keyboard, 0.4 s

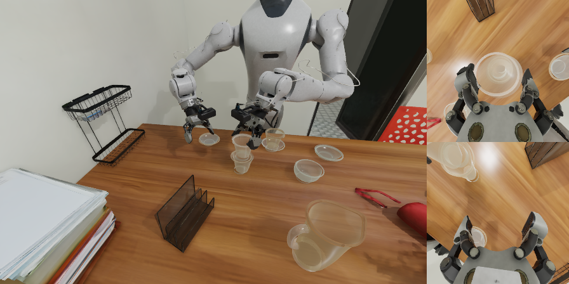R -67 426 615, 31 82 -48, -83 -1 -55, 114. L 99 399 550, -48 82 -32, -55 1 84, 96. Camera 565, -2 58 81, 100 4 0

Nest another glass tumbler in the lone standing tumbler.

R> x1 L> f9 x40
